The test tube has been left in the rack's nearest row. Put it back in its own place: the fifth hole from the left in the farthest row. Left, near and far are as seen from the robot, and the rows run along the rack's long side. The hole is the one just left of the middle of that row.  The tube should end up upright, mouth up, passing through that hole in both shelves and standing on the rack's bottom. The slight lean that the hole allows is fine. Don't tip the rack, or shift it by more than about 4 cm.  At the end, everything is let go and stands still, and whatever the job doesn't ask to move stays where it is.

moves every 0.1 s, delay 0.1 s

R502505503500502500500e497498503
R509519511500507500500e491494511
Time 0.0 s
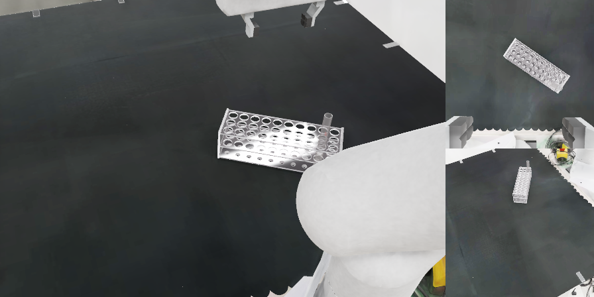C544 R521595411500600499594500534078e561520301

R521540522500514500500e482488524
R535564529499522500500e473482540
R547585531498528499500e468478557
R556596526497532499500e469478570
R558597516496533500500e475482576
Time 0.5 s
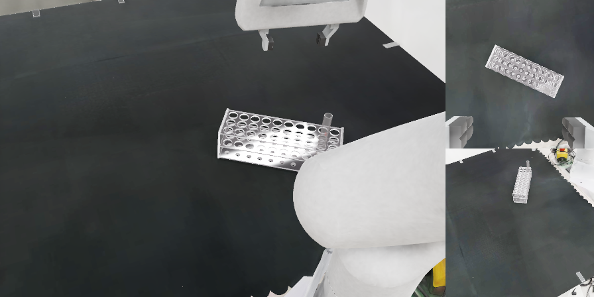C544 R531610419499600503599500513078e556518308

R555589506496531500500e483487574
R545574499497526500500e490492565
R530552496498519500500e496496548
R515530497498512500500e499498529
R505514498499507500500
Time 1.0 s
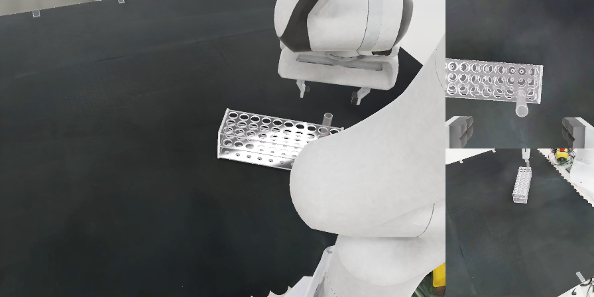C544 R551639421500600500598500480078e549513329

R500506499500504500500
R500503499
R500503499
R500504498
R500504498
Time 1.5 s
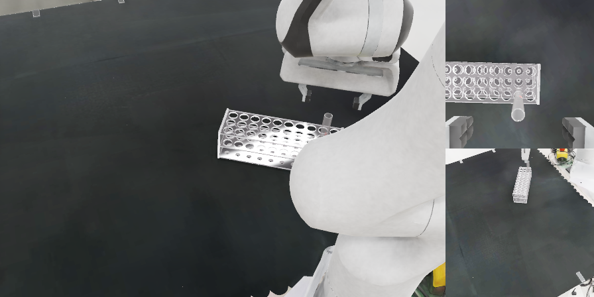C544 R551639421500600500597500477078e549513331

R500504498
R500503498
R500503499
hold
hold
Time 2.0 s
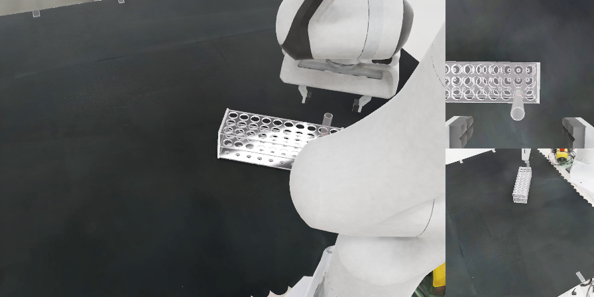C544 R551640420500600500597500476078e549513331

hold
hold
hold
R500510500500500500461
R499519500500500500461
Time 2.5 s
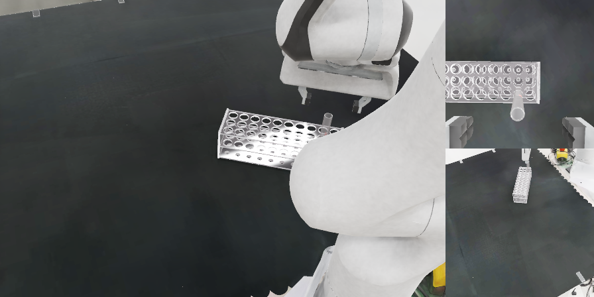C544 R551641421500600500597500476061e549513333

R499524499499500500479
R499525498
R499522499499500500508
R499518500
R499514500
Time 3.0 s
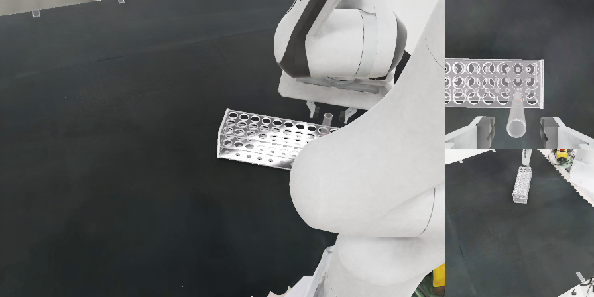C544 R551649420500600500597500476039e549514341

R499511500
R499509500
R499509500
R499509501
R499506500
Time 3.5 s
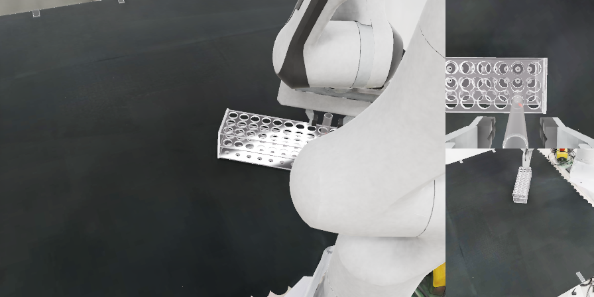C544 R551653420500600500597500476039e550514346

R499504500
hold
hold
R499499501
R499499501
R499499501
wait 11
R500499501500500500495
R500499500500500500495
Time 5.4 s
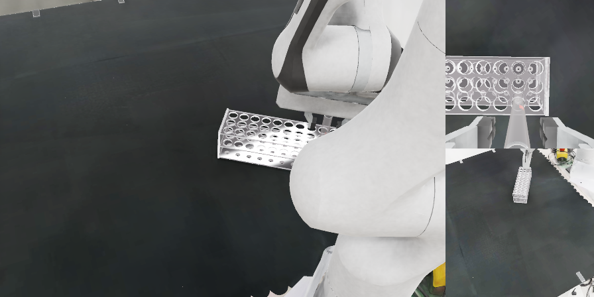C544 R550654420500600500597500476034e549515348

R500499500500500500491
R500499500500500500491
R500499500500500500491
R500499500500500500492
R500499499500500500491
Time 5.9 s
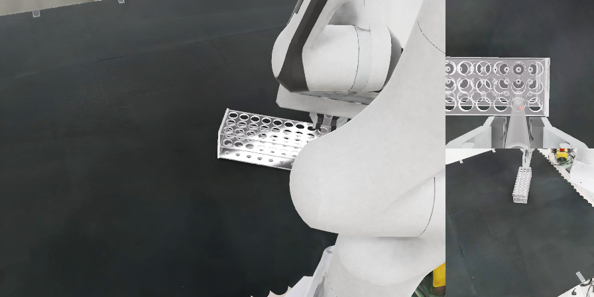C544 R550654420500600500597500476018e549515348

R500500499500500500494
R500500499500500500495
R500500499500500500495
R500495499499500500506
R500490498
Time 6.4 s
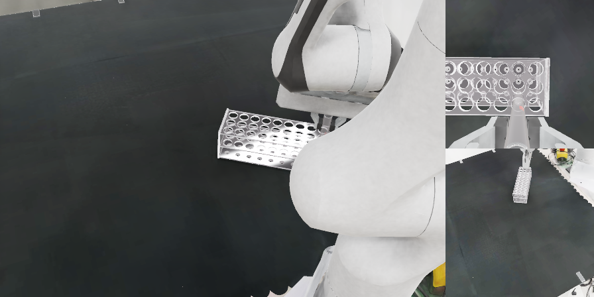C544 R550654420500600500597500476015e549515347

R500480498
R500471499
R500462499
R500458498
R500456497
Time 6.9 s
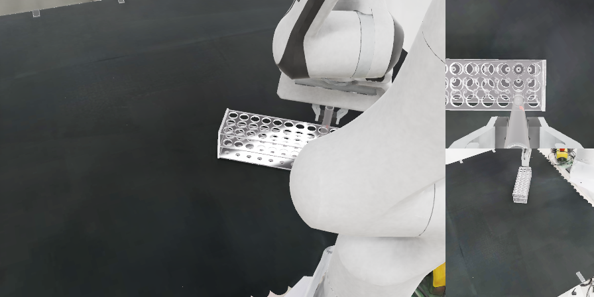C544 R550647421500600498597500476015e549514340

R500456496
R500459495
R501461496
R497467499
R494472503
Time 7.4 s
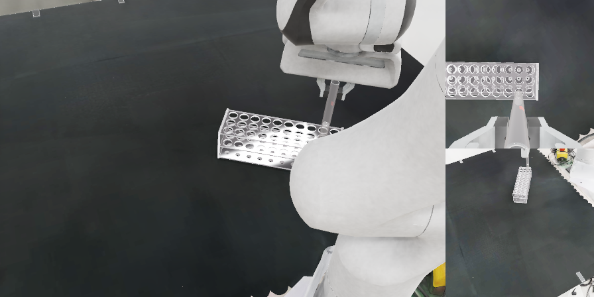C544 R550634421500600499597500476015e549513327

R485480510
R477487517
R469494523
R464500528
R472505524
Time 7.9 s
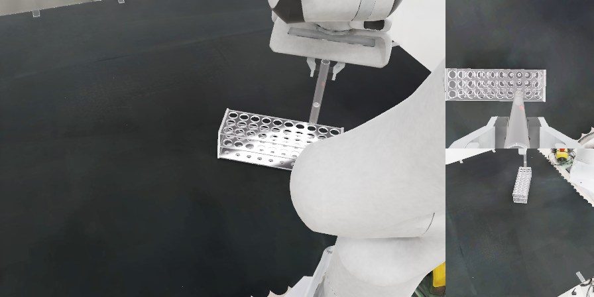C544 R542626426500600502597501476015e549514325

R475511525
R479514524
R480514524
R485512519
R486513516
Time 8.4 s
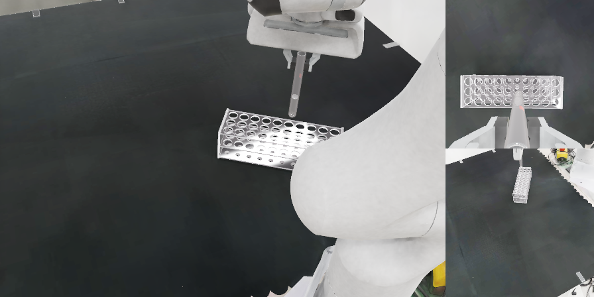C544 R534628433501600500597500477015e548513333

R488514514
R489514513
R490513512
R492513510
R493513509
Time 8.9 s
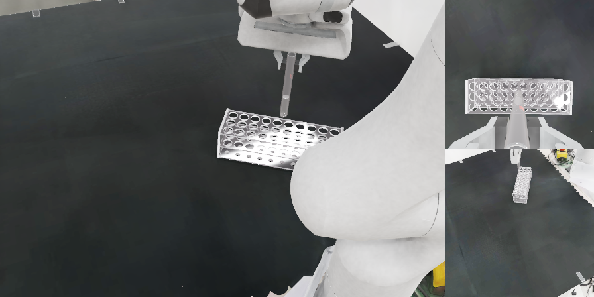C544 R531631436500600500597499476015e547513339

R494514508
R495513507
R496513506
R497510506
R497508505
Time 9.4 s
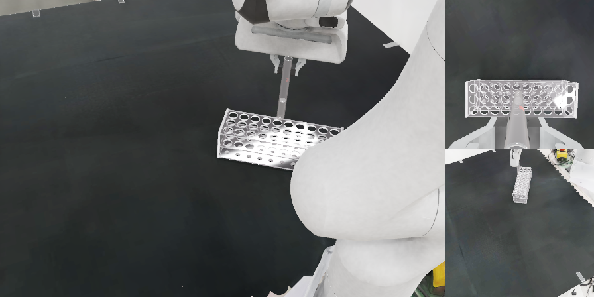C544 R531633436500600499597500476015e547514342

R497506505
R497505505
R497505505
R497505505
R498505505
R500504504
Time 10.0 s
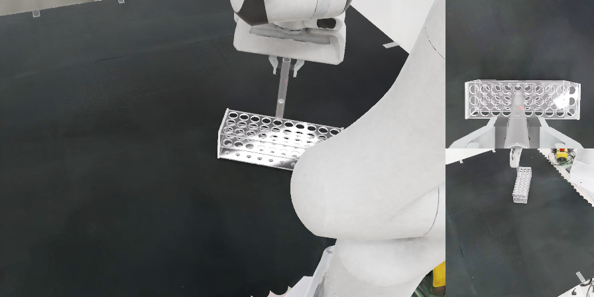C544 R530634437500600500597500476015e546514343

R501503503
R502501501
R502500500
R502499499
R501498499
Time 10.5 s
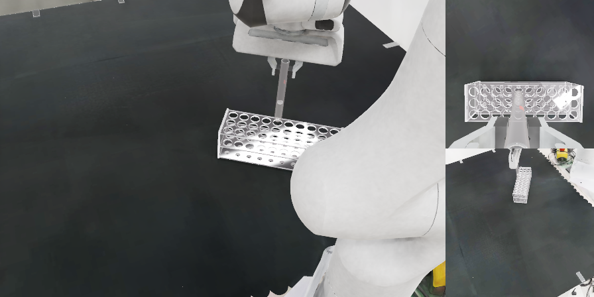C544 R530636438500600499597500476015e546514345

R500498499
R500498499
R500498499
R500498499
R500498499
R500498499
R500499499
R500499499
R500499499
R500499499
R501499499
R501499499
R500500500501499500500
R500501501
R501504501
R501507500
R501508499
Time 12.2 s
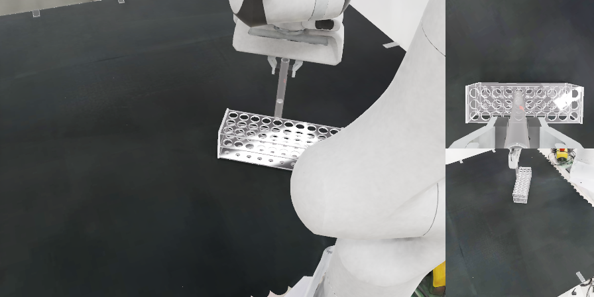C544 R530635439500600500597500476015e546514345

R501510498
R501513497
R501512497
R501511498
R501510499
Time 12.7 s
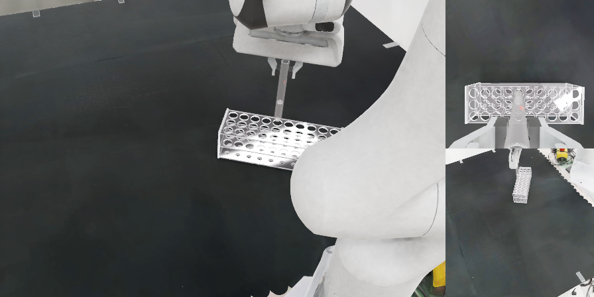C544 R530636438500600501597500476015e546514346

R501509500
R501509500
R501509500
R501507500
R501504501
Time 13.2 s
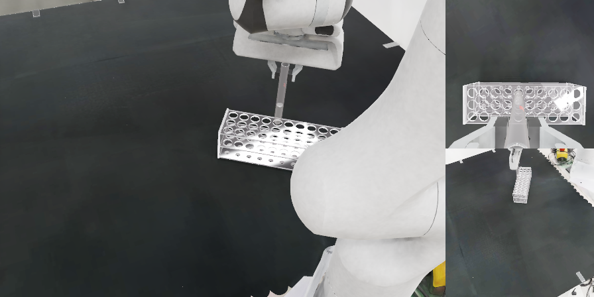C544 R530638438500600500597500476015e546514346

hold
hold
R501498501
R501498501
R501498501
R501498501
R501498501
R501498501
R500498501
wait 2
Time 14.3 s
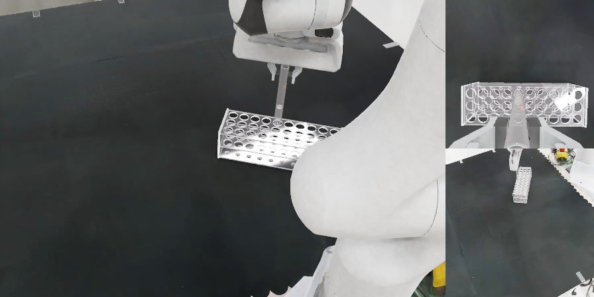C544 R530639438500600500597500477015e546515348

hold
R501501499
R501503499
R501507499
R501511499
R501515499
R500519499
R500521499
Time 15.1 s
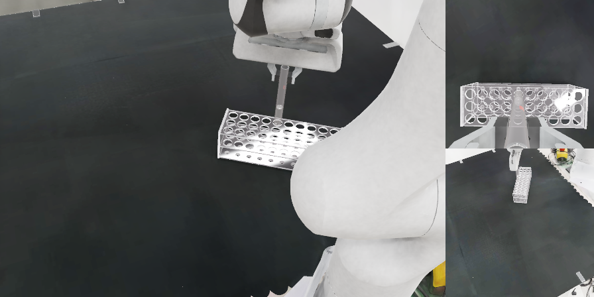C544 R530640438500600500597500477015e546515349

R500522499
R501520499
R501519498
R501519498
R501519498
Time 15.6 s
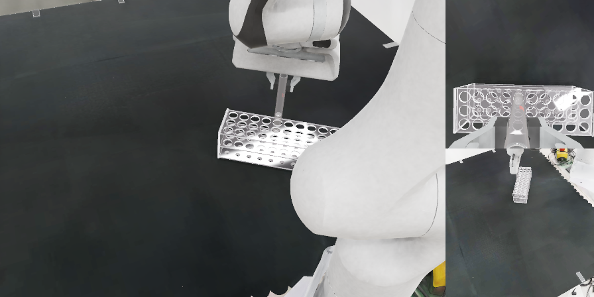C544 R530645439500600500598500478015e545516354

R501519498
R501519498
R501518498
R500517498
R500516498
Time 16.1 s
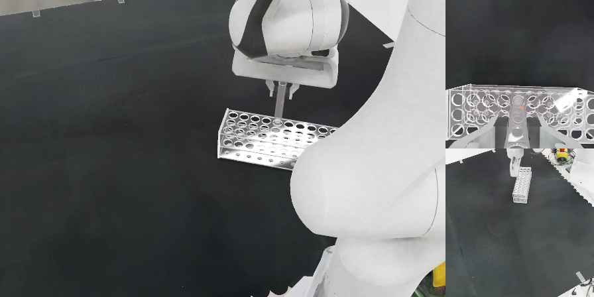C544 R530649439500600500598500479015e545517357

R501514498
R501513498
R501510498
R501508498500503500500
R501507498500503500500
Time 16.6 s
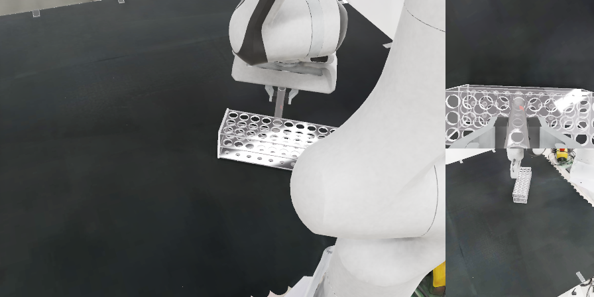C544 R530652439500600500598500479015e545518360

R501506498500503500500
R501506498500503500500
R500506498
R500505498
R500503499
hold
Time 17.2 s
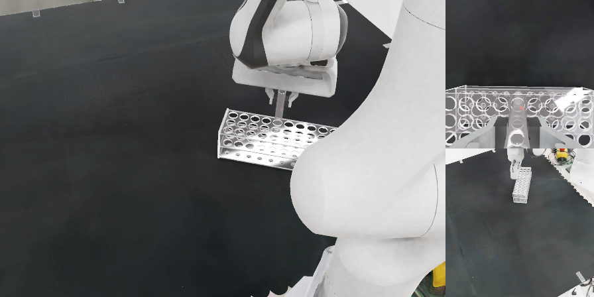C544 R530654438500600500597500477015e545518361

hold
hold
R500499500500500500540
R500499500500500500540
R499499500500500500540
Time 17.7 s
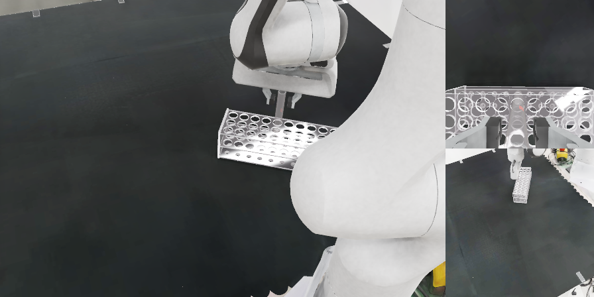C544 R530654438500600500597500476038e545518361

R499499499500500500529
R499499499500500500516
R499499499500500500505
hold
hold
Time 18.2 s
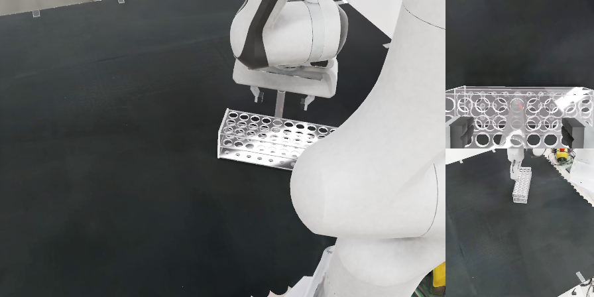C544 R530654438500600500597500476077e545518360

hold
R500492500
R500485500
R500471500
R500458499
R500449499
R499445499
R499454498
R498464497
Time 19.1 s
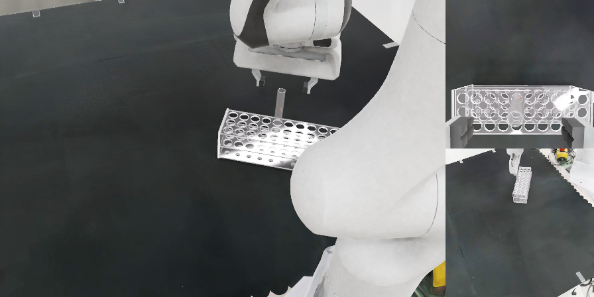C544 R531641439502600500597499476077e546515351

R497477497
R497487497
R497492497
R497494498
R497494498
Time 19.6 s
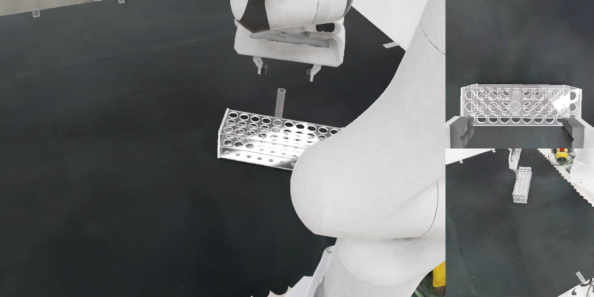C544 R531637439502600501597498476077e546514346

R497494498
R497494499
R498494500
R499495500
R500497500
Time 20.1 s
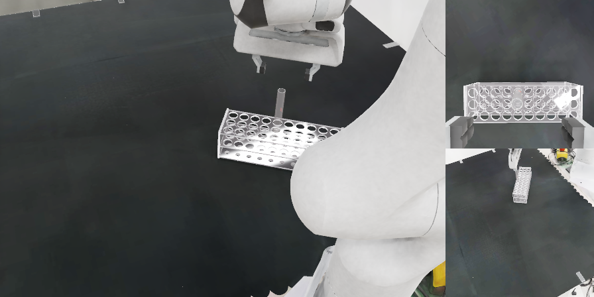C544 R530635438500600500597500475077e546514345

hold
hold
hold
hold
hold
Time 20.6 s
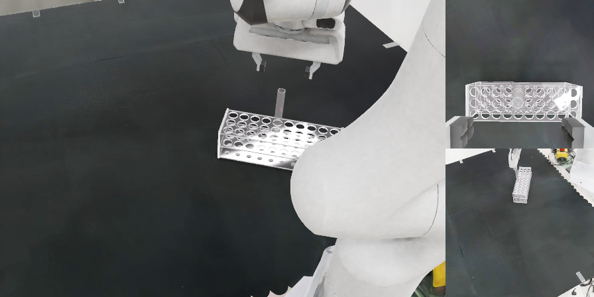C544 R530635438500600500597500476077e546514345

hold
hold
hold
hold
hold
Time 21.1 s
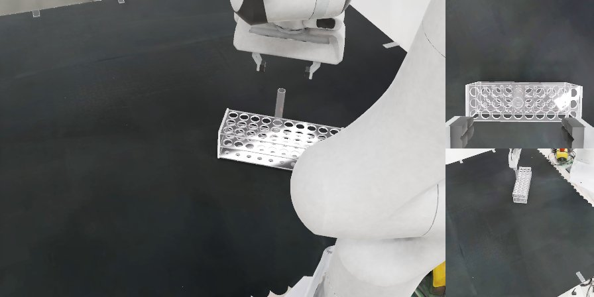C544 R530635438500600500597500476077e546514345

hold
hold
hold
hold
hold
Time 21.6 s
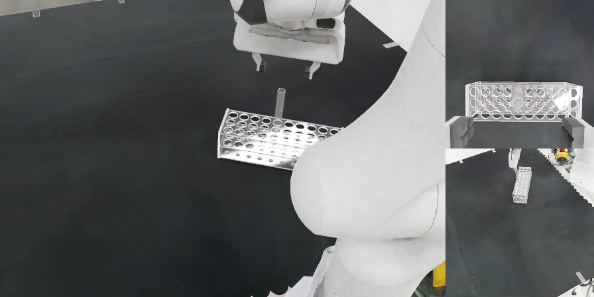C544 R530635438500600500597500476077e546514345

done
